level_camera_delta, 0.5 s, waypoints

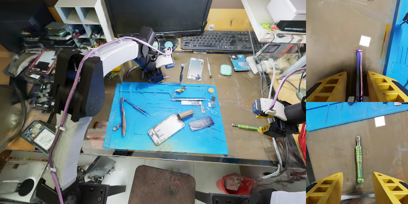R 362 486 179, -37 93 9, 24 1 97, 42. L 20 537 436, 49 86 11, 20 1 -98, 27. Camera 546, -2 87 48, 100 3 0

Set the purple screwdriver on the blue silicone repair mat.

R500500500500500500501 L500502498499500500489
